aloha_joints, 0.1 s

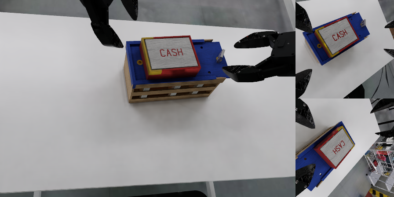R joints -64 -59 48 -120 -83 64 0, 485 -103 266, 42 57 -70, 81 -59 1, 80. L joints -110 37 -119 -68 47 -9 -74, 543 129 270, -13 -50 -86, -89 44 -11, 79. Camera 151 209 735, 43 -20 -88, -10 -98 17
[-1.924, 0.649, -2.071, -1.179, 0.823, -0.152, -1.293, 0.89, -1.108, -1.032, 0.843, -2.100, -1.454, 1.126, -0.006, 0.90]

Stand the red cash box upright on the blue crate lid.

[-1.925, 0.649, -2.072, -1.173, 0.822, -0.152, -1.296, 0.89, -1.108, -1.032, 0.844, -2.099, -1.452, 1.130, -0.004, 0.90]
